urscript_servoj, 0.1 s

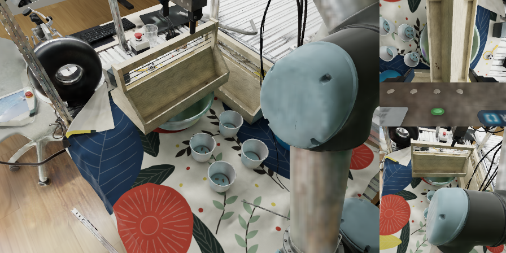R joints -8 -65 33 -59 -89 -100, 617 32 377, 0 -1 -100, 100 4 0, 101. Camera 130 399 705, 47 -40 -79, -63 -77 1
servoj([-0.1336, -1.1311, 0.5795, -1.0337, -1.5547, -1.7382])
rq_move(22)

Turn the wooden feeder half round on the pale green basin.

servoj([-0.1202, -1.1448, 0.8035, -1.2417, -1.5550, -1.7236])
rq_move(19)
